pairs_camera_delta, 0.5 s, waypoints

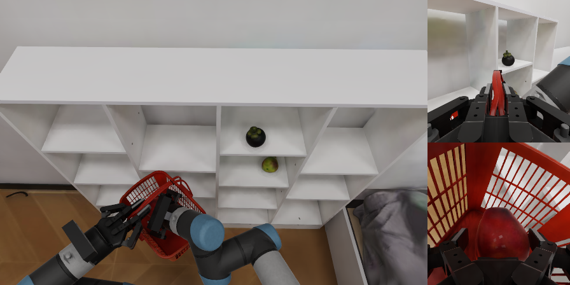R -182 213 870, -60 0 80, 34 -91 25, 79. L -183 166 691, 71 -55 43, 70 60 -40, 15. Camera 971, 0 -55 -84

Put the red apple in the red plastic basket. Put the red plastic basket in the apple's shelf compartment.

R: position x=+80 y=-12 z=-108 rotation rx=-2.2 ry=+5.1 rz=+5.0 grip=+1 | L: position x=+0 y=+0 z=+0 grip=-15
